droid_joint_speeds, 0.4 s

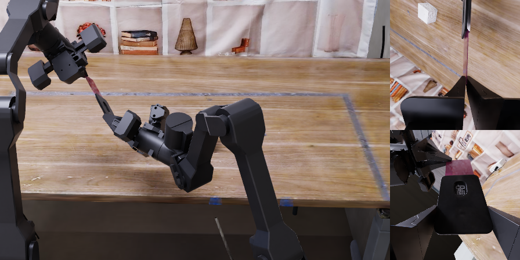R joints 38 119 48 83 -22 55, 361 112 170, 49 85 17, 62 -20 -76, 60. L joints -1 106 112 -66 20 152, 445 185 252, 46 -35 -82, -25 83 -50, 0. Camera -656 -101 855, 82 2 -57, 2 -100 0

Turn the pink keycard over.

[0.00, 0.00, 0.00, 0.00, 0.00, 0.00, 0.54, -0.05, -0.09, -0.20, 0.07, 0.01, -0.03, 1.00]
